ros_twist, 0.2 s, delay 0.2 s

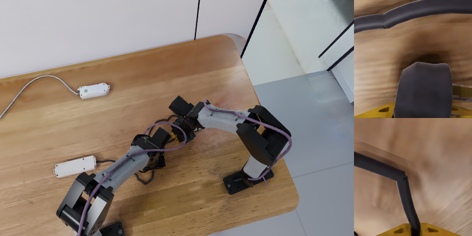R 256 -101 36, 0 40 -92, -98 -20 -8, 5. L 190 28 18, -2 0 -100, -21 -98 1, 24. Camera 8 -5 942, 34 -13 -93, -36 -93 0

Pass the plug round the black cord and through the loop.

right_twist: {linear: {x: 0.000, y: 0.000, z: 0.000}, angular: {x: 0.00, y: 0.00, z: 0.00}}
right_gripper: {position: 0.000}
left_twist: {linear: {x: 0.000, y: -0.002, z: -0.003}, angular: {x: 0.00, y: 0.00, z: 0.00}}
left_gripper: {position: 0.000}
